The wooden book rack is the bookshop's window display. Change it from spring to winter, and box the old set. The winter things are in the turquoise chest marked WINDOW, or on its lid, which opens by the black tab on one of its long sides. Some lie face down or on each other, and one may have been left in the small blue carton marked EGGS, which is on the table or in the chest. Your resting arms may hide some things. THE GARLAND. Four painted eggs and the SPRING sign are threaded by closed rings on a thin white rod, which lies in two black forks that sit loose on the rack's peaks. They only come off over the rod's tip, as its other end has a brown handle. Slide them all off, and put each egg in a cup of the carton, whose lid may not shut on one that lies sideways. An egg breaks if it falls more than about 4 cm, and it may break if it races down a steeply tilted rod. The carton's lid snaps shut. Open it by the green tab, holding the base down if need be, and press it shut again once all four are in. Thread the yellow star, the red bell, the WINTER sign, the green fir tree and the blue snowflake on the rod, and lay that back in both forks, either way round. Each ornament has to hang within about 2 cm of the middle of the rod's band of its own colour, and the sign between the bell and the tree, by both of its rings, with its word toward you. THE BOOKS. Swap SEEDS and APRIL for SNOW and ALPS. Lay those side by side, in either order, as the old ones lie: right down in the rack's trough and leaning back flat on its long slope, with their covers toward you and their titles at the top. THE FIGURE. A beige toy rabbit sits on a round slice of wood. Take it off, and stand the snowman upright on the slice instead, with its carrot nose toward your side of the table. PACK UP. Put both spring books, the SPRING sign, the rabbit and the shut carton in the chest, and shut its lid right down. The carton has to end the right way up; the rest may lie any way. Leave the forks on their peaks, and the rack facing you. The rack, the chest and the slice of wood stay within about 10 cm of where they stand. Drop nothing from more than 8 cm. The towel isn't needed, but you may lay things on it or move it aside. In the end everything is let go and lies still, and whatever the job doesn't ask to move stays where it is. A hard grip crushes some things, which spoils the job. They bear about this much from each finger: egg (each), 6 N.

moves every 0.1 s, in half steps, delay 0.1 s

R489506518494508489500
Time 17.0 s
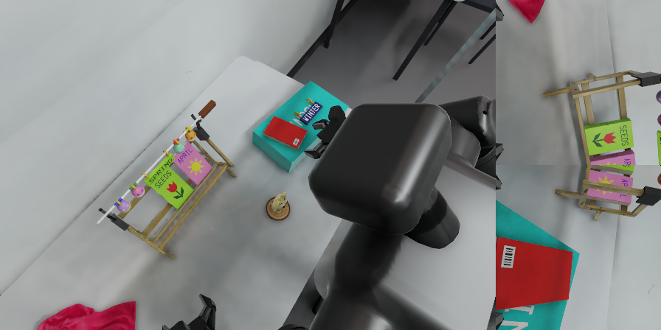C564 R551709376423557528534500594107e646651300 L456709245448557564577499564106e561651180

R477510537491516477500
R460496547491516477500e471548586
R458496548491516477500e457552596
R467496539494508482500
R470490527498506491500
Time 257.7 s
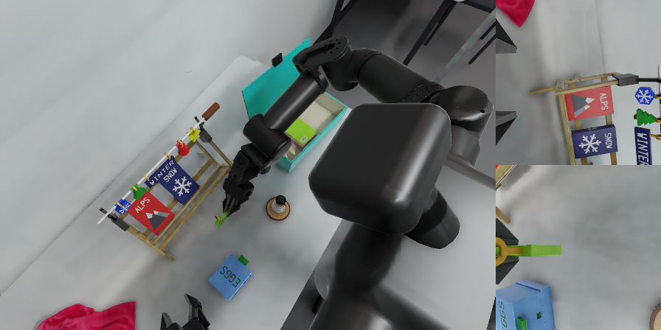C564 R487719315466578448572486432010e564628382 L455697245448556564577499564059e512610151

R581460590479532495491
R581460590480532497491
R581462590480532497491e627452518
R581462590479532495491e624450506
R578468596479536495491
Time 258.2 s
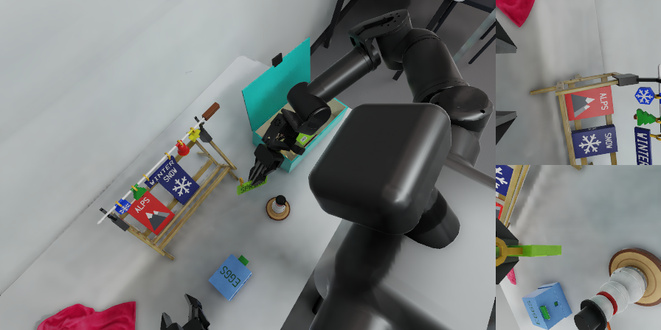C564 R508709338453569445550470419010e597619390 L455697245448556564577499564059e512610151

R578474599478538497491
R579490601476542495491
R577500605474546495491
R575514606472548493491
R574526607471550491491
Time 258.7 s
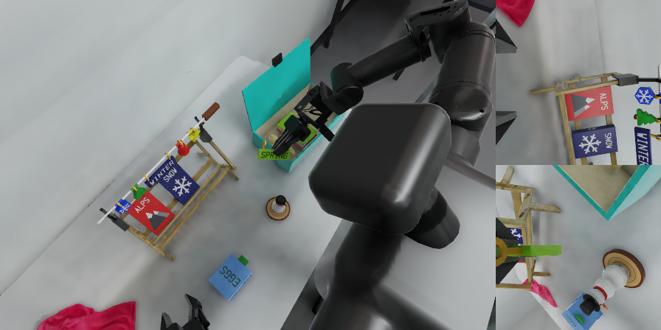C564 R527704364435558451517449416010e622611386 L455697245448556564577499564059e512610151

R568536606470550493491
R565546606470552493491
R564552604467554492491
R562556601467552492491
R555558591471546491491
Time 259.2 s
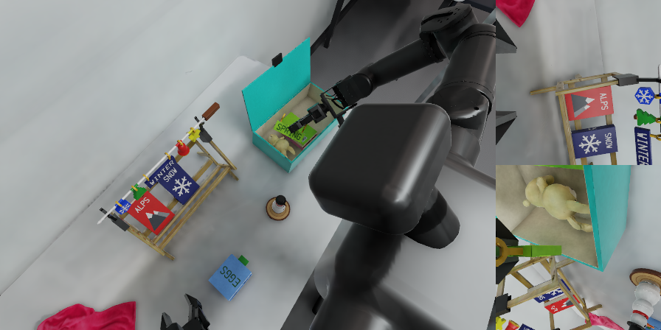C564 R542712392418550471477425438010e626612384 L455697245448556564577499564059e512610151

R550556582474542492491
R533562548484526495491
R520570520492510496491
R506558498e453538507
R503542498e464526504
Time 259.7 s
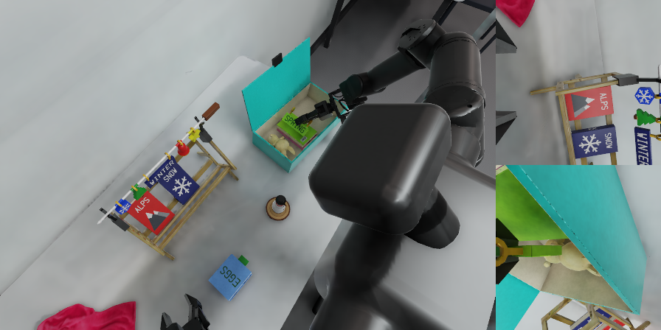C564 R551727406414549484460418459010e618621386 L455697245448556564577499564059e512610151

R499520498
R497506500
hold
hold
R502500499500500500514
R502500499500500500513
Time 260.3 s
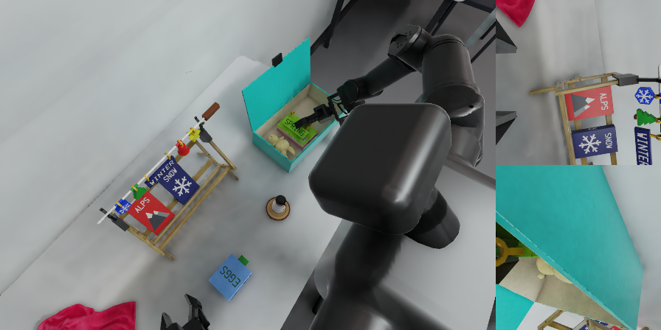C564 R551731406415550484460418459010e614623386 L455697245448556564577499564059e512610151

R522486503500500500510
R542474506
R525444504508492507500
R492416493512482513500
R451400487517474523509
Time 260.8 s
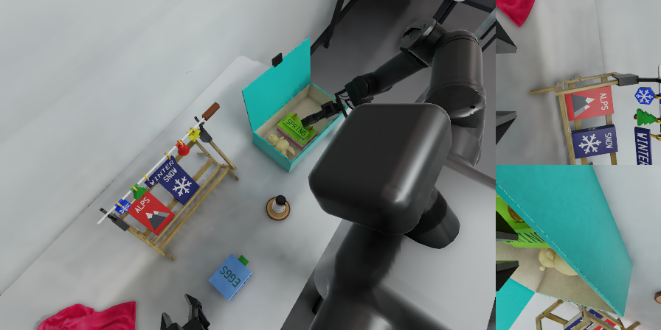C564 R557723405415548481464419455021e620618385 L455697245448556564577499564059e512610151

R421396481521470525509
R411410454522462523514
R413426435525458521509
R422454411525454514514
R427470397526452508510
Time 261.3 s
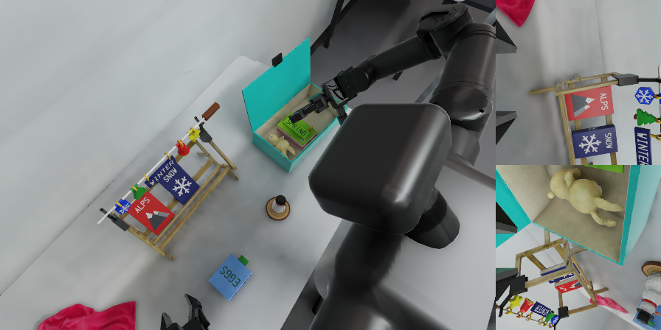C564 R539704392418540460498426432038e624612385 L455697245448556564577499564059e512610151

R435486389525452507514
R440494385524452505510
R446504383524452502514
R447504380524452502510
R447506380524452502514
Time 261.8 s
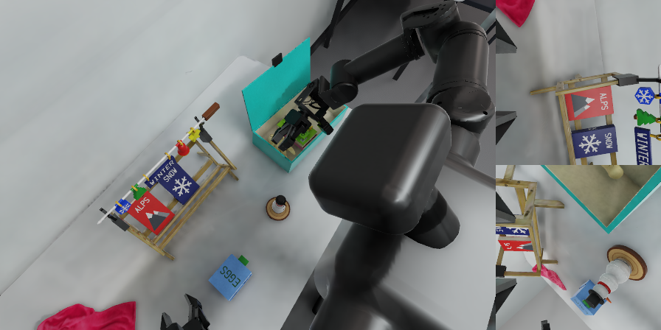C564 R525703363440550438532444424058e615612388 L455697245448556564577499564059e512610151

R447506380524452502509e407498522
R448506379526452501513e390494519
R452508381526450501510
R449506381524450502514
R451508380526452501510
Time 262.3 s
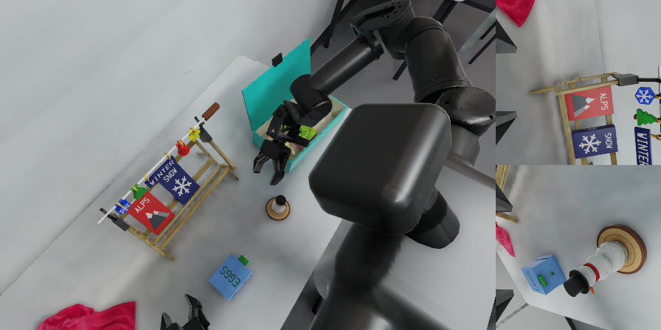C564 R513707333469566431563460434078e590613391 L455697245448556564577499564059e512610151

R450508378526452501514
R449510381524454502509
R448512382522462506512
R449516381520468507508e361496419
R455520379517482510505e386508415
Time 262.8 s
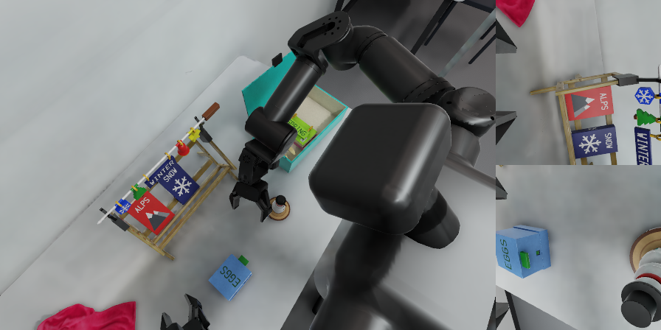C564 R501711302493580440585474455097e554615381 L455697245448556564577499564059e512610151

R455526384515492514500
R462532384505512521506
R465538384500528527506
R483536403494530522500
R488528417491530519500
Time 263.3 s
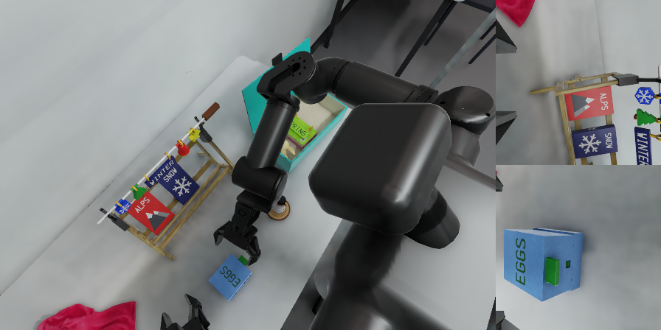C564 R489718275472581449584494446105e537625363 L455697245448556564577499564059e512610151

R492522446495522514500e519574471
R498516460496512508500e521558477
R497508482498508504500
R501502494
hold
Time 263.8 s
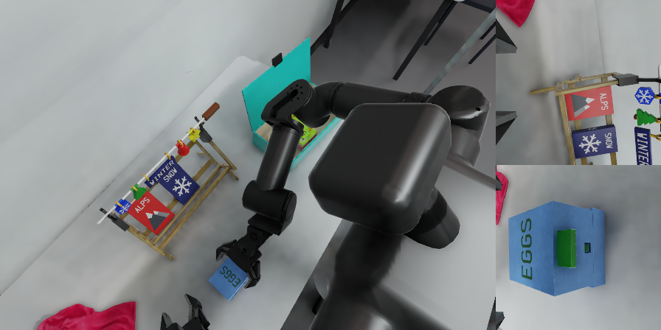C564 R487722264458577451575500434106e540639357 L455697245448556564577499564059e512610151

hold
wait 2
R495518496
R492540493
R495552494
R498552494
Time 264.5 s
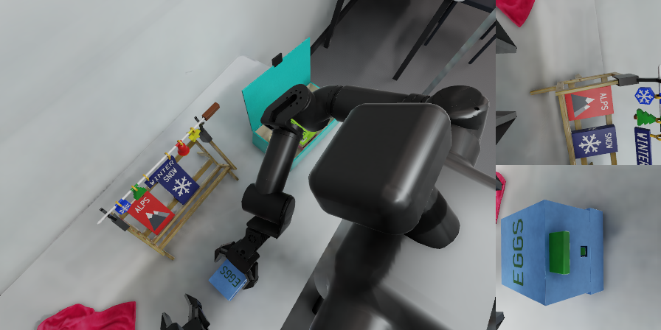C564 R486727263457576452575501434106e540641355 L455697245448556564577499564059e512610151

R499540496e517536483
R499528496e521534487
R499514496499504498471
R499506498499502498471
R500502500499500498479
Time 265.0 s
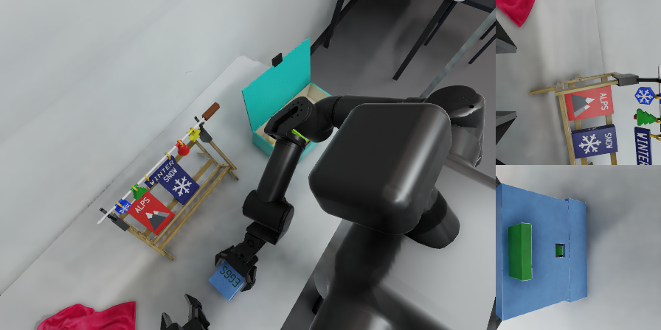C564 R485734262457576452575500434092e543647352 L455697245448556564577499564059e512610151

R498502501500500500493
R498502501500500500492
R500502500500500500492
hold
hold
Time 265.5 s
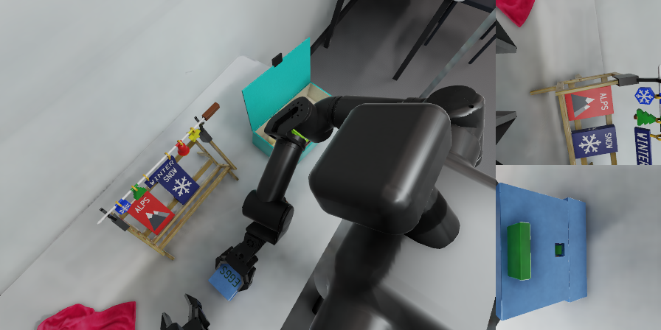C564 R485734262457576452575500434086e543647352 L455697245448556564577499564059e512610151

hold
R501476502
R501450502
R498414511500504503490
R502394523500508503490
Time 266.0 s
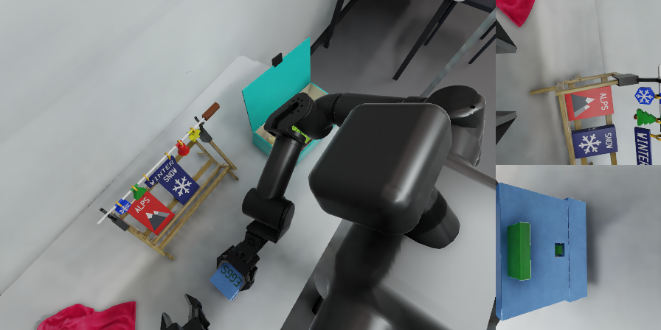C564 R486728263458577452574499433086e543645355 L455697245448556564577499564059e512610151

R512384543500512503490
R519380556498514504490
R527392574500518503490
R533402585500522503490
R542426601500526503490
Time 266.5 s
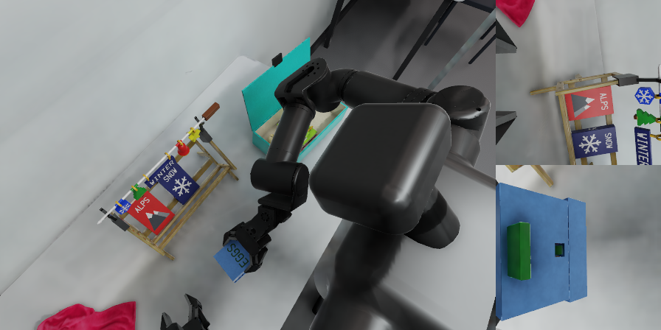C564 R493702277452577459564499423086e551635370 L455697245448556564577499564059e512610151

R546444610500528503490
R554466617501530502490
R555478618500532503490
R558490619500532500490e633454546
R562496618500532500490e635448532
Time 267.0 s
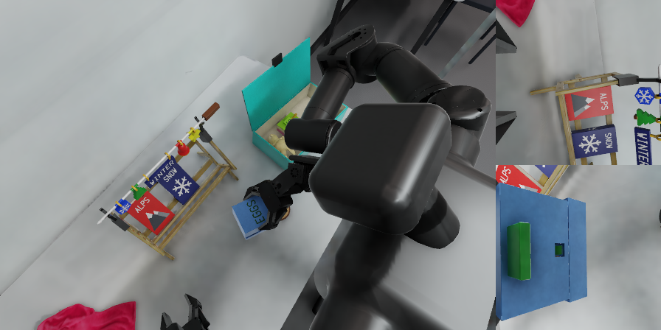C564 R506692306441576473542500409086e579626387 L455697245448556564577499564059e512610151

R559496621501532502490
R561498619500532500490
R559496621500534500490
R561498619502534499490
R561498619502534499490
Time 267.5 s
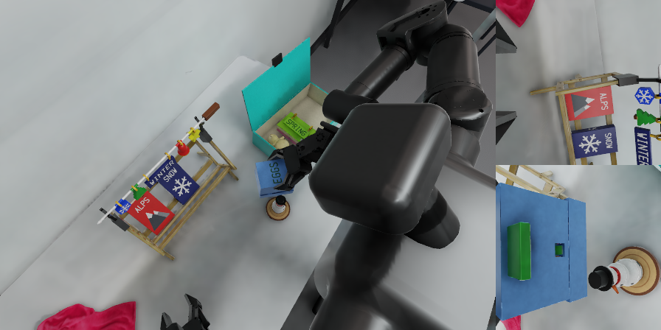C564 R521692336436576491514500401086e614613388 L455697245448556564577499564059e512610151

R561498619500532500490
R561498619500532500490
R561500624502534499490
R560498622502534499490
R560498622500534500490
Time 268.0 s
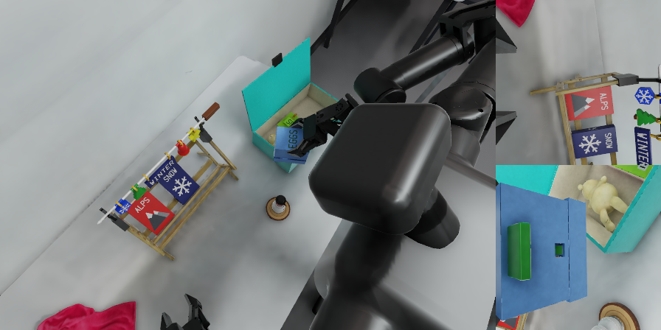C564 R536692367437577509485500401086e639602377 L455697245448556564577499564059e512610151

R559496623501534502490
R557494624503534500490e539494459
R556498623503532500490e531502467
R551500624502532503490
R555514621501532502490
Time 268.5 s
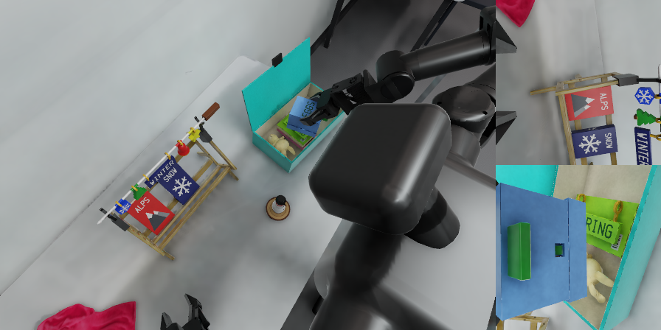C564 R552693397442577527457500410086e648599368 L455697245448556564577499564059e512610151

R556524620503532500490
R552546608503530500490
R545566598500526500490
R535582571499518498490
R526584555500514500490
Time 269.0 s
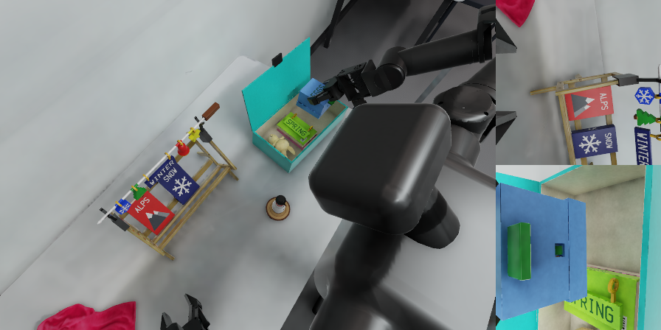C564 R565705426451576542434500424086e644602371 L455697245448556564577499564059e512610151

R516584528500508500490
R513582515499504498490
R506580501
R502576499
R501558494
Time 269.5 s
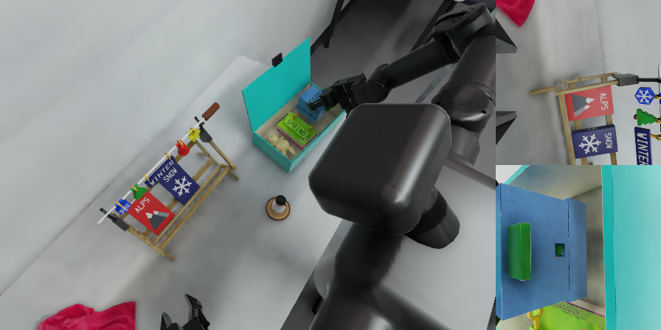C564 R568725433453576545430499429086e632609381 L455697245448556564577499564059e512610151

R501542494
R500520497
R498506497
hold
hold
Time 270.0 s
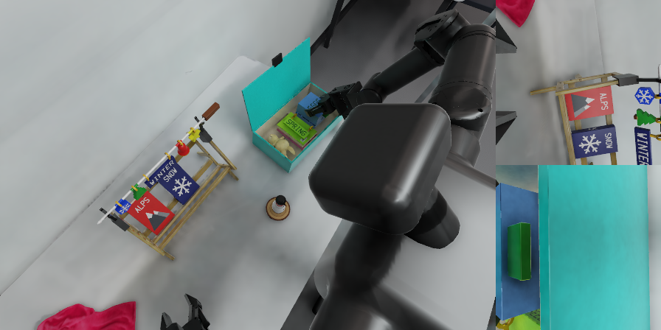C564 R568732432454577545430500428086e626613384 L455697245448556564577499564059e512610151

hold
R498498501500500500514
R500496500500500500513
R502474496500500500510
R508452491
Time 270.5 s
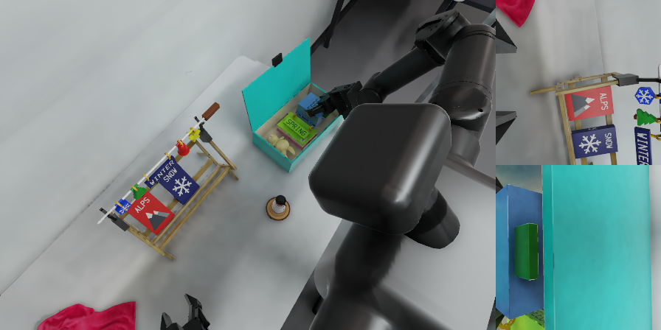C564 R569731431454577544431500428096e627612383 L455697245448556564577499564059e512610151

R494420499491512502494
R481402504478524501494
R450384520467534502484
R436380527457542502487
R424376536456544505481
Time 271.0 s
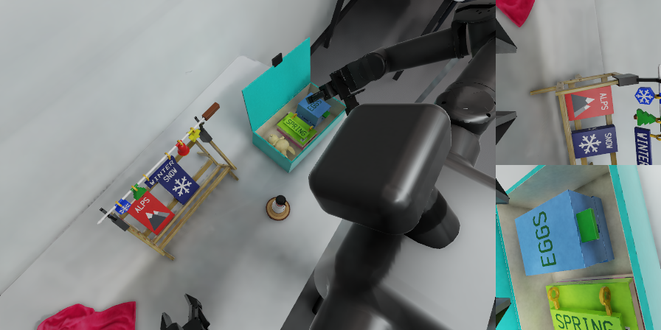C564 R566712430465587534417488446085e636605379 L455697245448556564577499564059e512610151

R430380537457544502487
R434386531456544500481
R435388530456544500486
R440394529454544499481
R440398527453544497487
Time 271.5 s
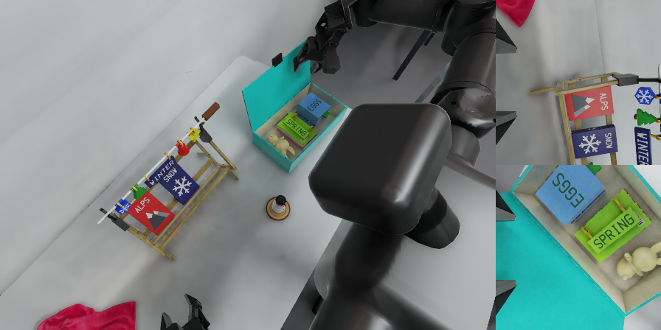C564 R550683436474597504403474495057e622604386 L455697245448556564577499564059e512610151

R440408527453544497480
R439416525454546499486
R448446521459540498492
R455474516463534497500
R469500513473524497500
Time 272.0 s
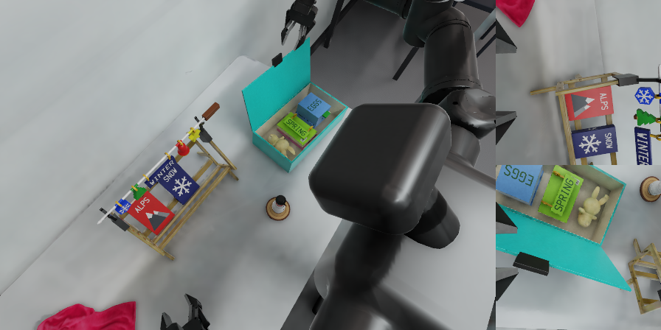C564 R536662441471592474411484543036e602603392 L455697245448556564577499564059e512610151

R480510507483516497500
R494510502493508498500
R500504500
Re493494500
hold
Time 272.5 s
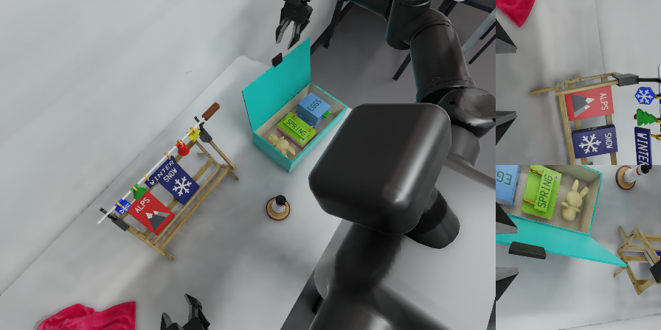C564 R532663442469589467416490553036e593605393 L455697245448556564577499564059e512610151

hold
hold
hold
hold
hold
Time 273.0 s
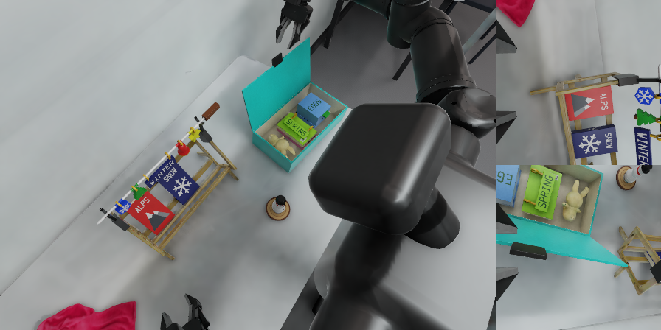C564 R532663442469589467416490553036e593604393 L455697245448556564577499564059e512610151

hold
hold
R492518493
R485538486
R485556479
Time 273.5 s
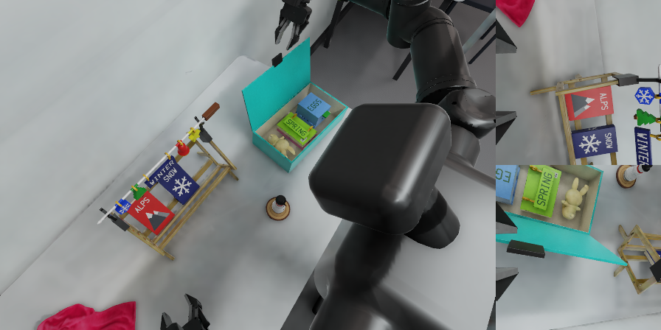C564 R531665442468589468416489553036e594604393 L455697245448556564577499564059e512610151

R485560476
R516536461506498505500
R527512465508498507500
R546490458509502513500
R555494440517500520500
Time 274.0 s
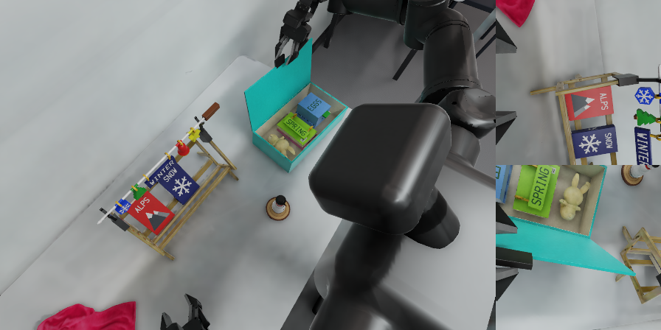C564 R532673434465589472416484552036e606605391 L455697245448556564577499564059e512610151

R575496430519500523500
R574506428519500523500
R573514427519500523500
R571526428519500523500
R572538429518500521500
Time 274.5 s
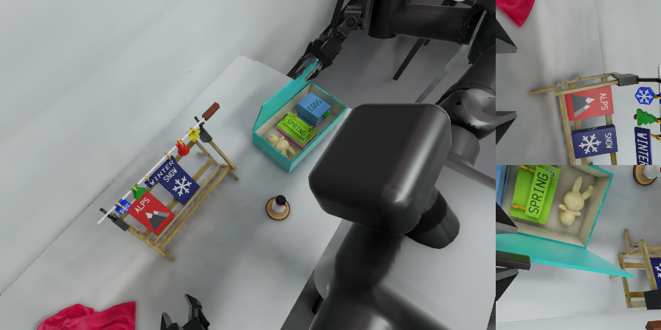C564 R549675418447584489422457546036e640605375 L455697245448556564577499564059e512610151

R569550432520500520500
R567558436520502520500e565518413
R561566438517502520500e551524420
R553568444517502523500
R546576451518500521500
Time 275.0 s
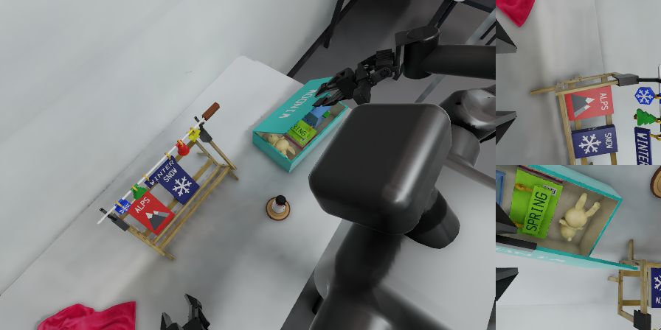C564 R565689403431572505433434534036e657609355 L455697245448556564577499564059e512610151

R544582455518500521500
R537588463518502521500
R531594467518502521500
R521586477516502518500
R513576483513502518500
